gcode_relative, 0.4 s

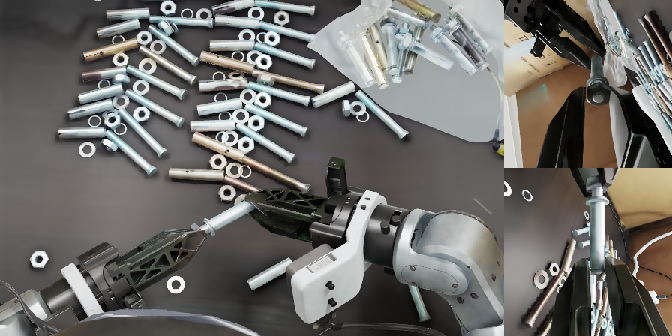R 269 -8 90, 23 91 -35, 52 19 83, 10. L 232 48 99, 62 -77 -16, 26 40 -88, 16. Camera 85 -19 759, 31 3 -95, 9 -100 0

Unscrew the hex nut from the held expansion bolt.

T1 G91 G1 X-2.7 Y2.2 Z-0.2 A0.1 B0.0 C0.6 S0.0
T2 G91 G1 X-0.2 Y0.0 Z0.5 A-30.4 B36.4 C-2.1 S0.0
